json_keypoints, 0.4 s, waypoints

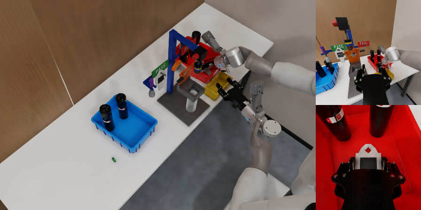R 685 -276 21, 64 -8 -76, -13 -99 0, 55. L 470 -106 224, 96 -27 -2, -27 -96 -2, 48. Camera 168 610 1183, 37 -40 -84, -73 -68 0
{"right": {"points": [608.0, -266.2, 112.6, 690.0, -239.2, 21.2, 680.5, -313.5, 21.4]}, "left": {"points": [354.4, -72.9, 225.8, 460.6, -138.2, 223.0, 479.1, -73.2, 224.6]}}

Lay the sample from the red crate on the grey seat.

{"right": {"points": [606.5, -266.7, 154.1, 685.8, -259.6, 62.7, 681.4, -293.8, 62.7]}, "left": {"points": [342.4, -109.5, 165.6, 457.7, -154.3, 181.6, 464.0, -86.7, 181.7]}}
